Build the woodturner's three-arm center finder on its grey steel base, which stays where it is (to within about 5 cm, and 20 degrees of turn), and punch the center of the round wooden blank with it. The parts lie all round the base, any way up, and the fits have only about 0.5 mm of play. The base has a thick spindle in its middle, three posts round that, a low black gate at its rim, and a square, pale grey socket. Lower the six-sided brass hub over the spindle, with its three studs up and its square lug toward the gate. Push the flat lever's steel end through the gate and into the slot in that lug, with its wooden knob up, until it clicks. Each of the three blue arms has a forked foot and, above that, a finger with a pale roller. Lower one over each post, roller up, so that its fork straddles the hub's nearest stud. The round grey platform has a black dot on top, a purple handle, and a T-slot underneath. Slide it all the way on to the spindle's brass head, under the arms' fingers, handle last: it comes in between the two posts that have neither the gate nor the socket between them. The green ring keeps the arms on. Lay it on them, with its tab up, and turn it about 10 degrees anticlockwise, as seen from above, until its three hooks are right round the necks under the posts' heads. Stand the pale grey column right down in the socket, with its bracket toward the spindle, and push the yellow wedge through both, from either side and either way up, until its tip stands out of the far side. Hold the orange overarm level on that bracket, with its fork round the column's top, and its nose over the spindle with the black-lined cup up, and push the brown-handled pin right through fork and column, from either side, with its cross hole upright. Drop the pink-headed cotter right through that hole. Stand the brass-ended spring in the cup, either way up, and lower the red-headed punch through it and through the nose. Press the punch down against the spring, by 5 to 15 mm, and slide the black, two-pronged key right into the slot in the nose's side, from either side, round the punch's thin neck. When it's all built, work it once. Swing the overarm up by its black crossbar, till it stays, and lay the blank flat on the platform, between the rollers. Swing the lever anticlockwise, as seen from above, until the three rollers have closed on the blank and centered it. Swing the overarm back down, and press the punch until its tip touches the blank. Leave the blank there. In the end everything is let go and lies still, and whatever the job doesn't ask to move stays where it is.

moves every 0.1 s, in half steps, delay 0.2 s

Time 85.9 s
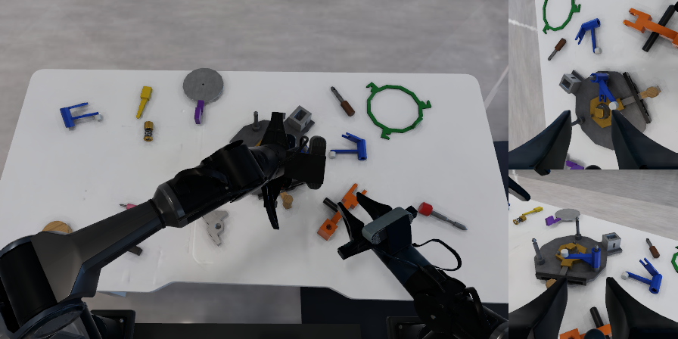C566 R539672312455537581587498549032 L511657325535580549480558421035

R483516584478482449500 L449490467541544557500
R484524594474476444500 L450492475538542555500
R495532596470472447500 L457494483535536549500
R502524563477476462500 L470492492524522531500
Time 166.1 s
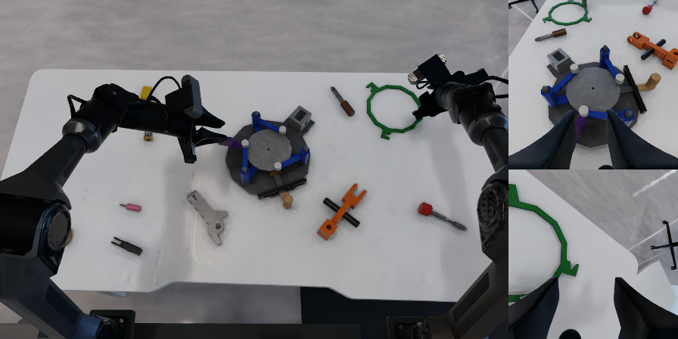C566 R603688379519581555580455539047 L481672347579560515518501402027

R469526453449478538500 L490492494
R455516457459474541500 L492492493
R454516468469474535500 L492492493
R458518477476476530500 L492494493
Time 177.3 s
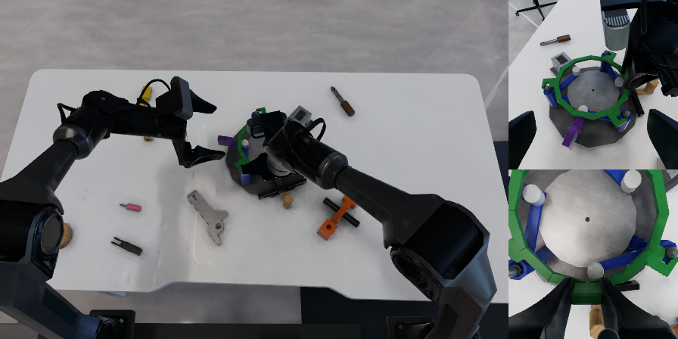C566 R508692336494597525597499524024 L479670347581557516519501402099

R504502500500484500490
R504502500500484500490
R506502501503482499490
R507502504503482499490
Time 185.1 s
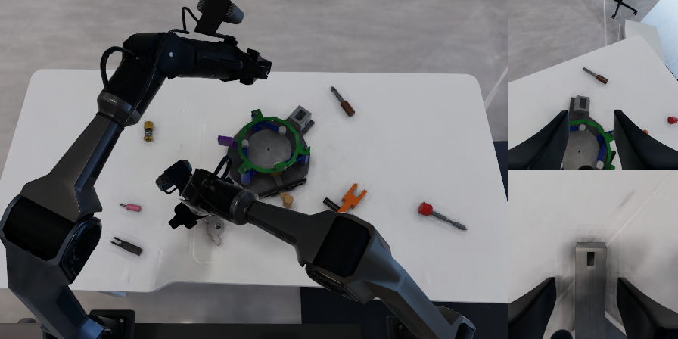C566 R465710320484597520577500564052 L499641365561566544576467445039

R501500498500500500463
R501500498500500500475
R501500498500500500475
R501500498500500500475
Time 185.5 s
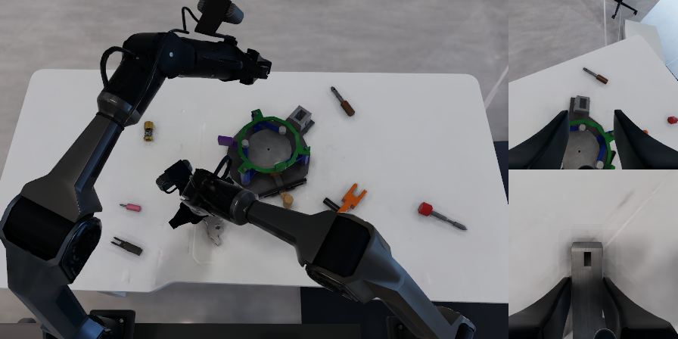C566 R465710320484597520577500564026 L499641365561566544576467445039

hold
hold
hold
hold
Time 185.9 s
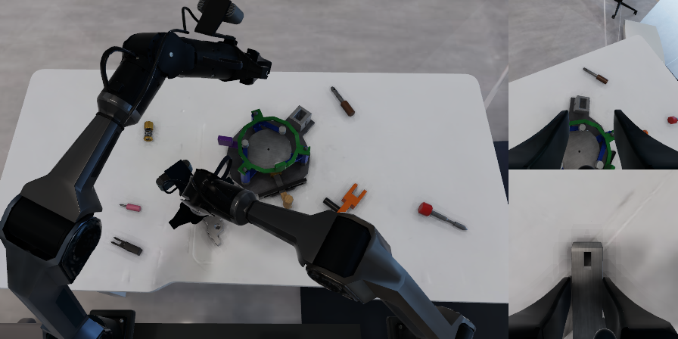C566 R465710320484597520577500564026 L499641365561566544576467445039

R500478500
R500454500
R503416499500502504490
R501380503503504511490
R504340505507508524490
R508318507509512533490
R521312503507516536490
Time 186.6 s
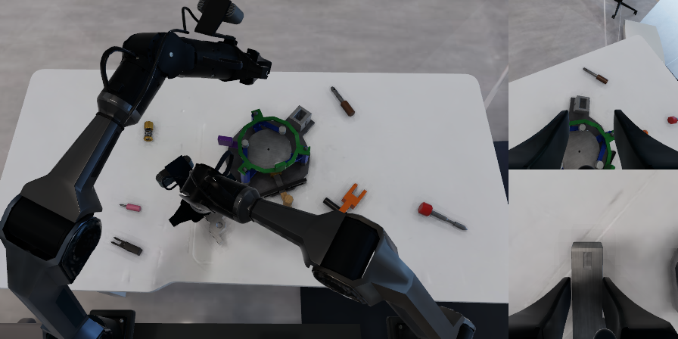C566 R467698320483596521578501562026 L499641365561566544576467445039

R534316496507518536490
R545322489505516537490
R551326483506516538490
R559330476505516540490
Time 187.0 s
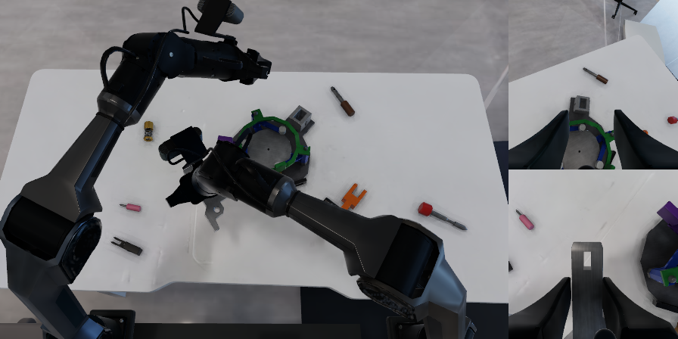C566 R471670320467590528582513555026 L499641365561566544576467445039

R565332470505516540490
R574338466503520545490
R580342462501522548490
R590350458494530556490
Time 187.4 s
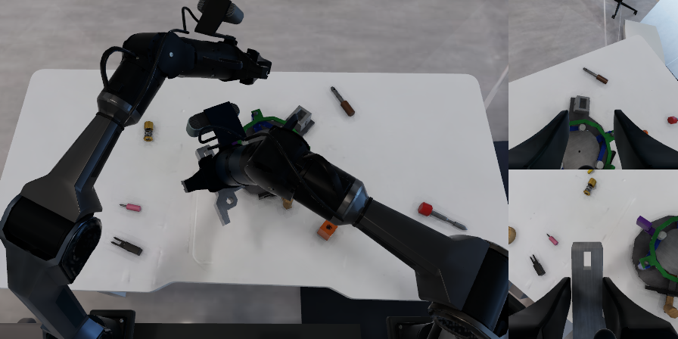C566 R482644316453581535583528548026 L499641365561566544576467445039

R593354456488534562490
R593366456480540569490
R590378458474544572490
R576398462465544575490
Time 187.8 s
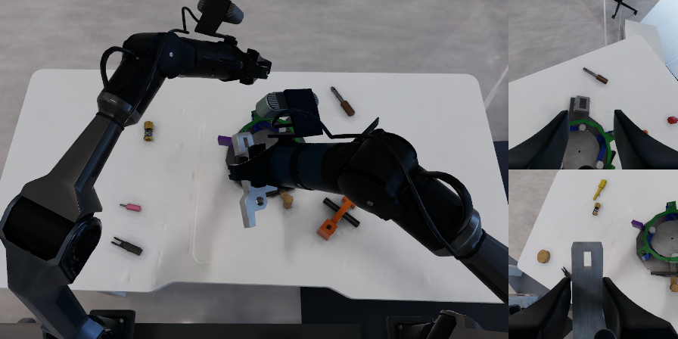C566 R498623309439568540579554529026 L499641365561566544576467445039

R566412468461544574490
R555426476457542572490
R546434482456542571490
R540440490456540571490
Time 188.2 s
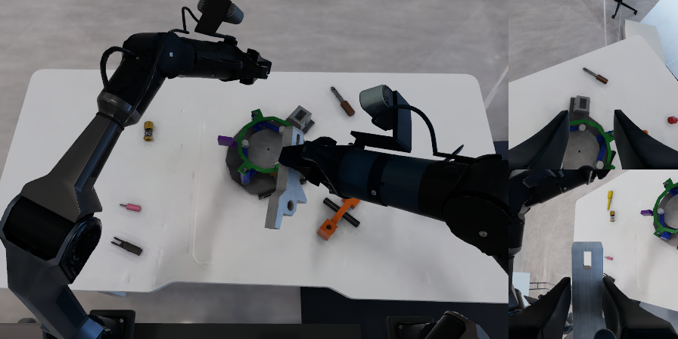C566 R511612304428553546556582493026 L499641365561566544576467445039

R535444494454540571490
R528448507451538571490
R526452515449538570490
R520462534449538568490
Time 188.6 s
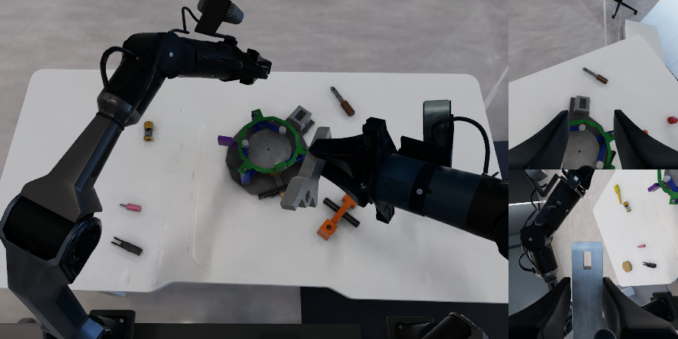C566 R518607304424541551520589458026 L499641365561566544576467445039

R515472547447538567490
R508490576443538562490
R502510599440536558490
R494538622441532545490
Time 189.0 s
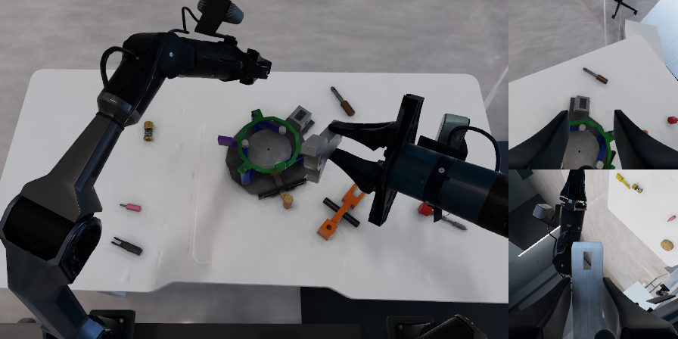C566 R521606310424532557479571432026 L499641365561566544576467445039

R488560637442528534490
R483576637448522524490
R483576630457520520490
R485582622461518517490
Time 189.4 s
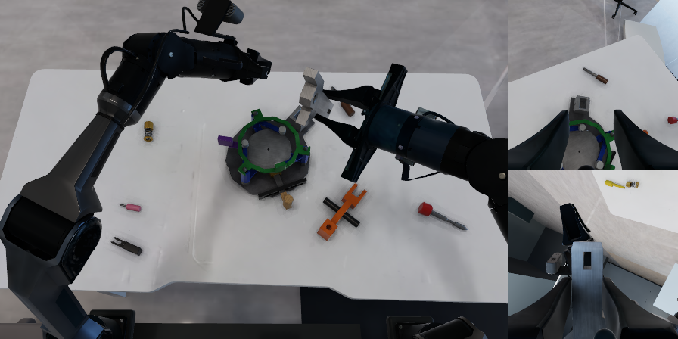C566 R519620331428541556457536417026 L499641365561566544576467445039

R485588618463518516490
R486590607467516514490
R488590596470516513490
R485580581477514512490
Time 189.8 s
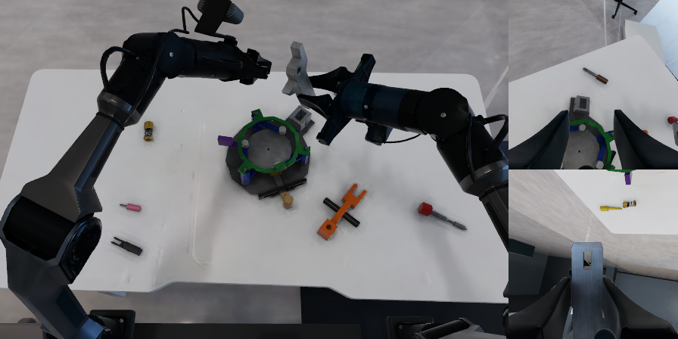C566 R517640349431552550448513416026 L499641365561566544576467445039

R479570571484512512490
R471552557495508509490
R465538547503504506490
R466520536506502506490
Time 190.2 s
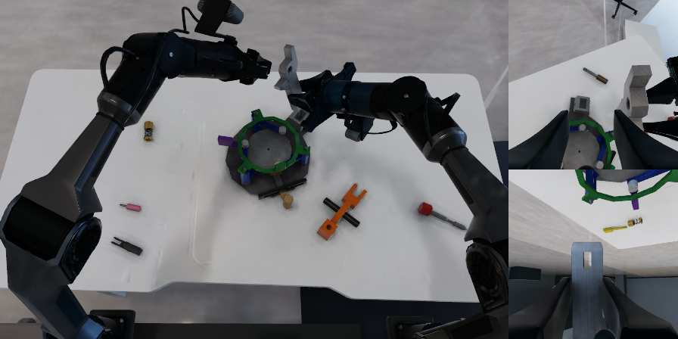C566 R515659360433557547442498419026 L499641365561566544576467445039

R467508527506500506490
R476492519506500506490
R483480514509500505490
R487472511509500505490
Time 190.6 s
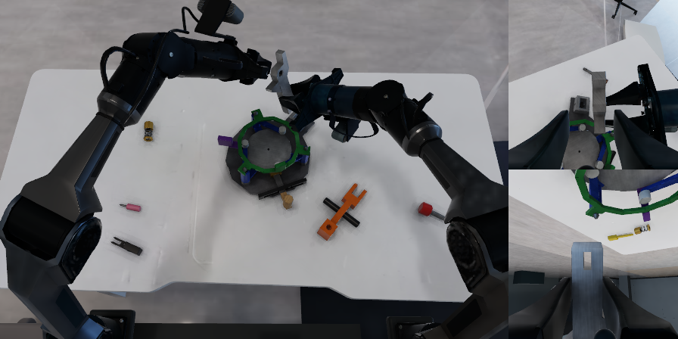C566 R511666363433558547441498419026 L499641365561566544576467445039

R490472510509498505490
R489474508506498506490
R489474508506498506490
R492478507
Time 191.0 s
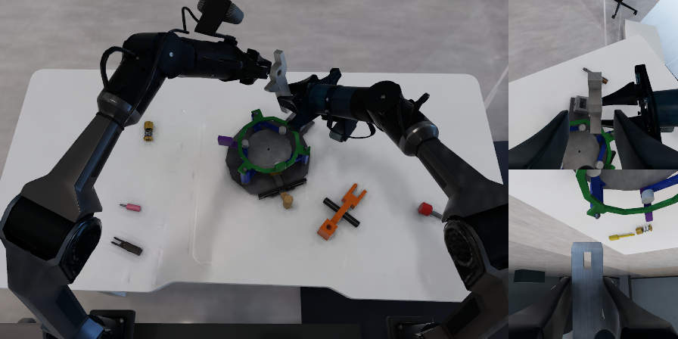C566 R511665364433557548441499419026 L499641365561566544576467445039

R494486503
R496494500
R497500498
hold
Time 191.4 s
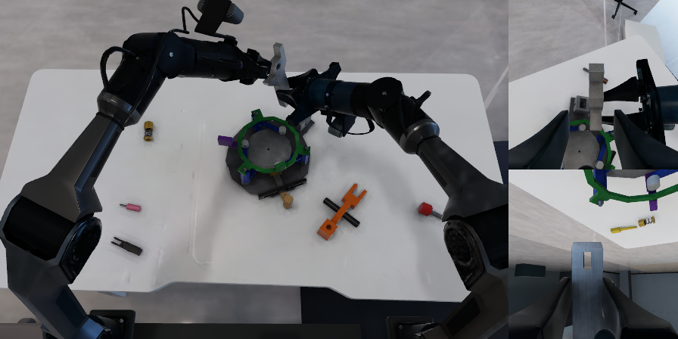C566 R510662365432554550441500420026 L499641365561566544576467445039

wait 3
L511506504501502503500
L524512511
L531522517
L531534522
L529538523
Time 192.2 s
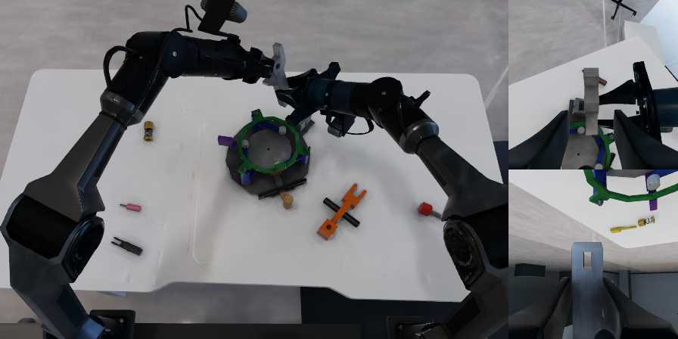C566 R510662365432554550441500419026 L502641365561565545576468443039

L524534523
L519526520
L516520516
L511516513
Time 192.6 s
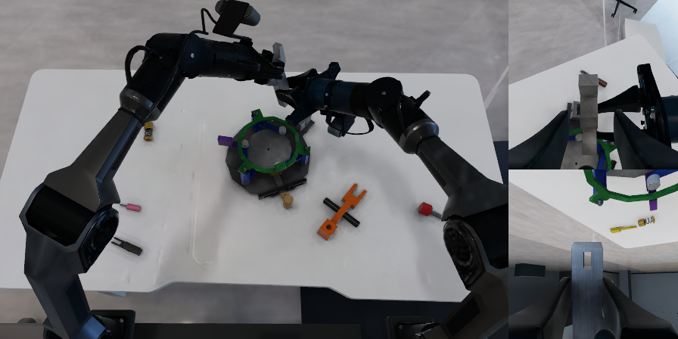C566 R510662365432554550441500419026 L506646368561566544576468444039

L509514509
L505512507
L503510506
L503508506
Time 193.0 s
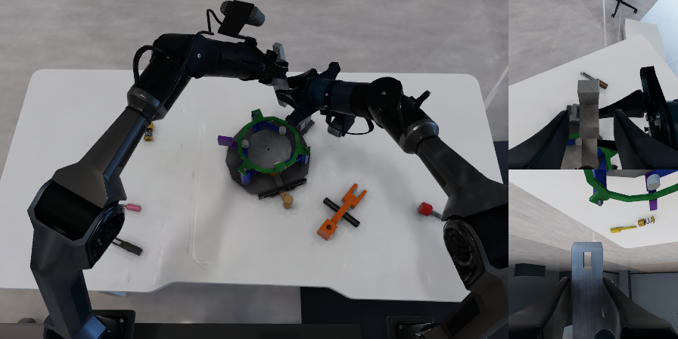C566 R510662365432554550441500419026 L507647369561566544576468444039

L503508504
L503508504
L502506501
hold
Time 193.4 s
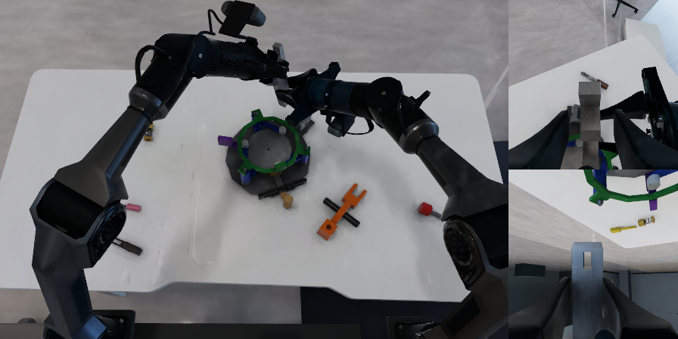C566 R510662365432554550441500419026 L507648370561566544576468444039

hold
hold
L500500500502502501461
L500500500500502500461
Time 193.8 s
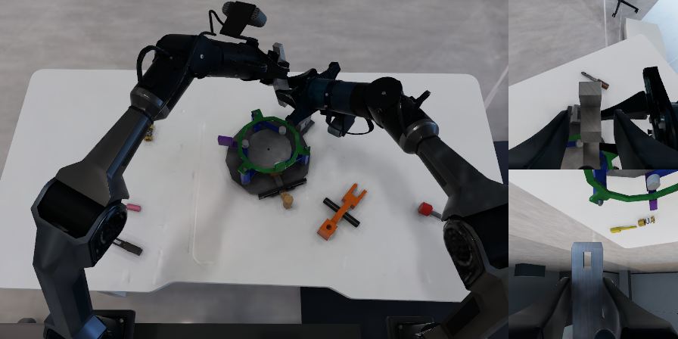C566 R510662365432554550441500419026 L508648370560566544576468444039

L500500500500500500476
L500500500500500500485
L500500500500500500485
L500500500500500500485
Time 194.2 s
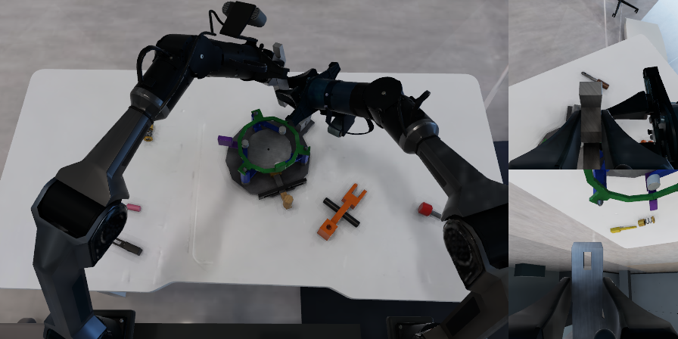C566 R510662365432554550441500419026 L508648370560566544576468444016

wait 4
R500502500501500498520
R500504500499500497520
R500504500499500497516
R501506498 L498494499
R512502491 L499492497
R520498484 L499492497
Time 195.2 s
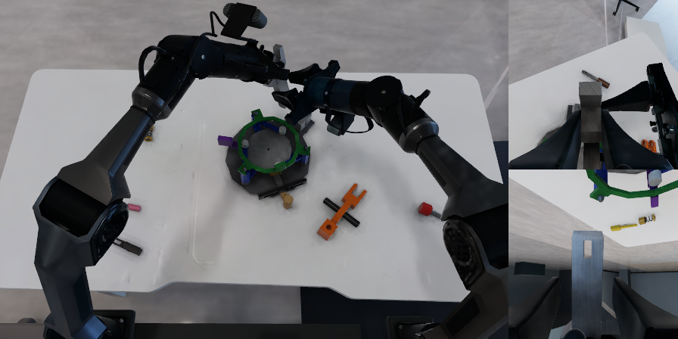C566 R510661366432554550441500419044 L508650370560567544576468444016

R540482470 L498492499
R557470456 L498492499
R588502473506502476500 L499492497
R611538493515504456500 L498494499
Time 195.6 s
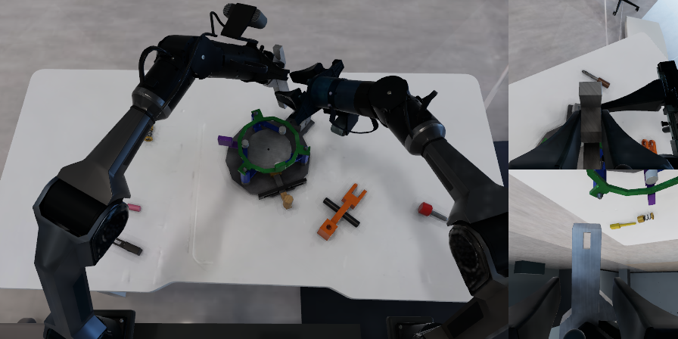C566 R513657363432553550441501419044 L508650370560567544576468444016

R630572513525504434500 L503498502504502505490
R642586524533502420500 L507504504507502508490
R646576529537498413500 L531526515511504517490
R646564529538494411500 L553548527514504524490
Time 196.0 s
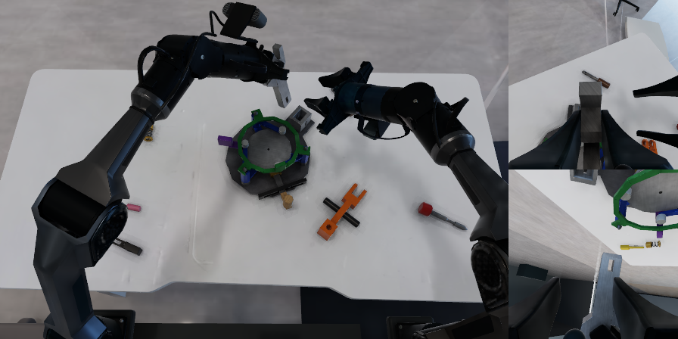C566 R531664363448564557444526421044 L507649370559567545577471443016

R639546525538488411500 L573570534518504529490
R632536521538484411500 L580584533522504530490
R619524516536478410500 L567582528520504525490
R610514513535474412500 L555574524520502518490
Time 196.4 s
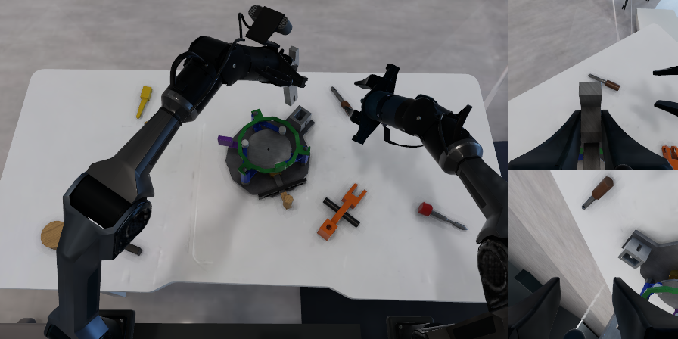C566 R552673367476568569470562428045 L518658374550571549577488438016

R594506511534468414500 L530558519513500510490
R582500509534464414500 L515546515510498503490
R563494505531458415500 L504538509
R549492502530456416500 L501534507
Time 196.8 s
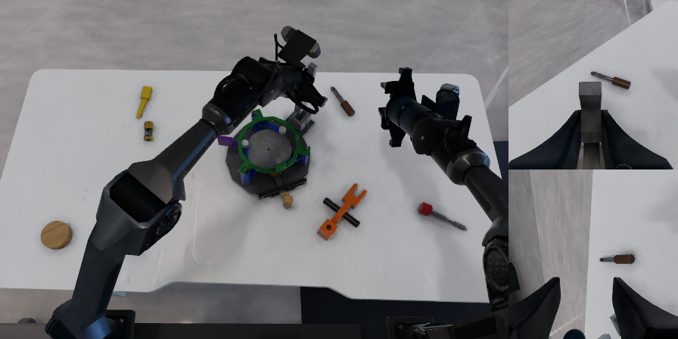C566 R568675370494561579514579440045 L524669375545572553577500436016

R530490496531452419500 L502518505
R516490493530448421500 L504502505
R496492486531444423500 L504496505
R483494481529440427500 L504496505
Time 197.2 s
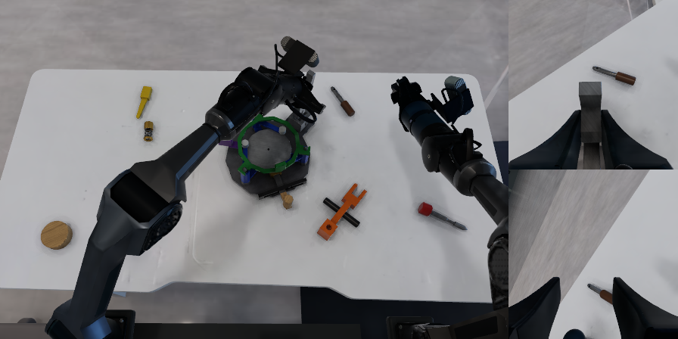C566 R574674370497550587560570462045 L524674376544572554577500436016

R466500470529434431500 L503496504
R453504460528432433500 L503496504
R440510448527428439500 L503498504
R429514438527426444500
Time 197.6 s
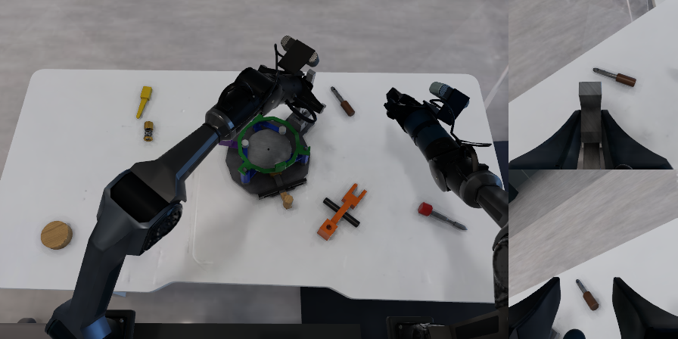C566 R571674367483540590590545497045 L524674376545571554577500436016

R426516427526428453500
R425520422522430460500
R434518425519440470500
R443516429515448476500
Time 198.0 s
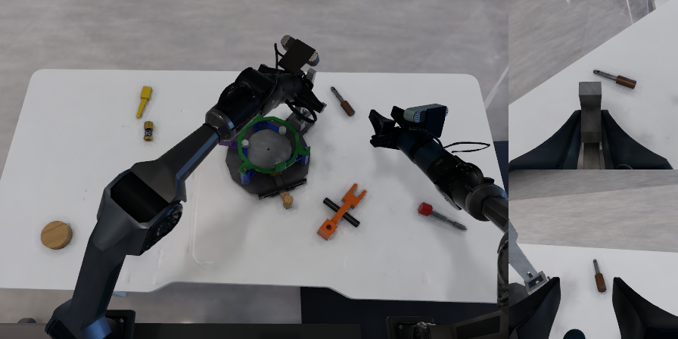C566 R560676357459536584591516538045 L524674376545571555577500436016

R450514429514452483500
R453514428512454486500
R466510447508468493500
R478506465504482497500
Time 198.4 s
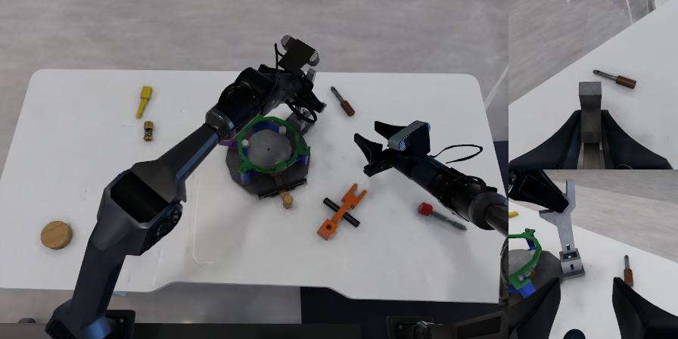C566 R552678348442535573579502562045 L524674376545571555577500436016

R491504479501492498500
R495504484
R495504484
R497506485
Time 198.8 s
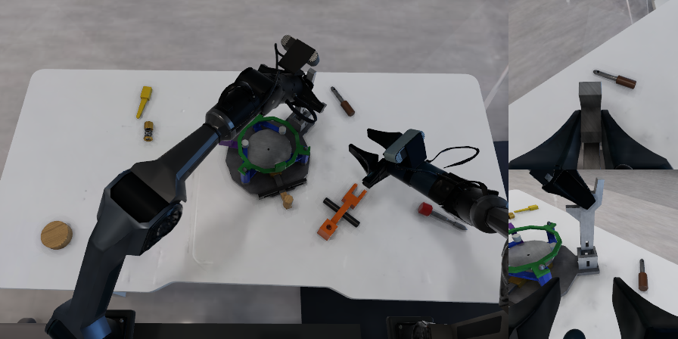C566 R550678345438534570575499567045 L524674376545571555577500436016

R497504489
R497500494
R497500496
hold
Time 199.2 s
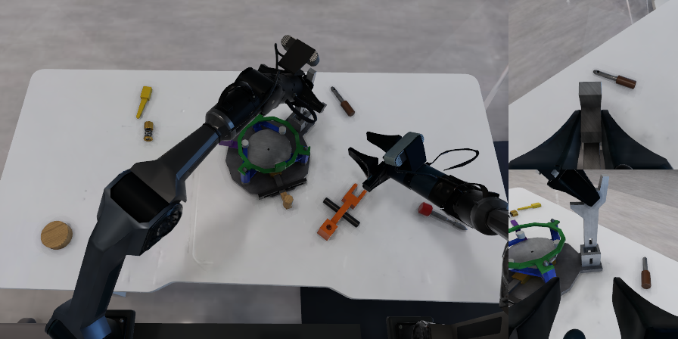C566 R549679344437535569574500568045 L524674376545571555577500436016

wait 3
L501500498
L499500497499502497490
L499506497
L498512499
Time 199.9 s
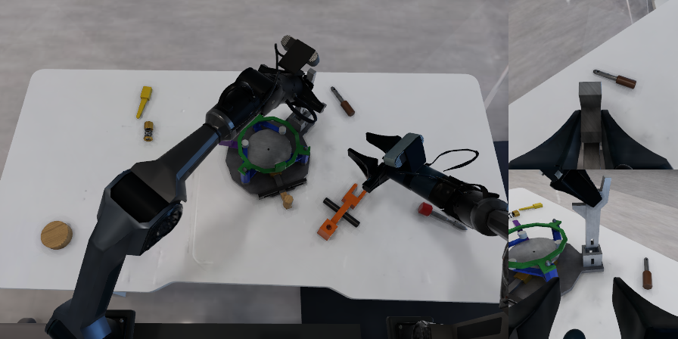C566 R549679343436535569573500568045 L524674376545570555577500436016

L497508498
L496506500
L496508500
L496508500
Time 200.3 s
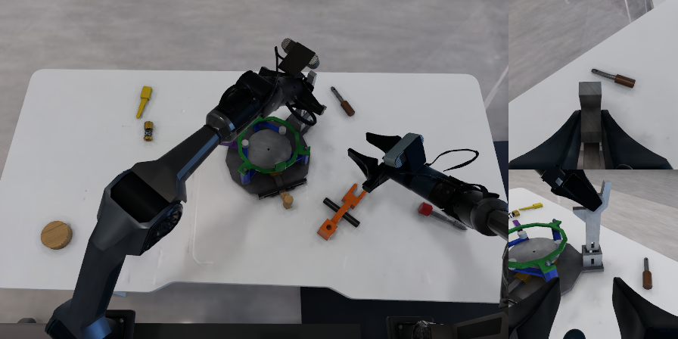C566 R549679343436535569573500568045 L525676376546570554577500436016

L496510500
L496512500
L497514501
L496516503
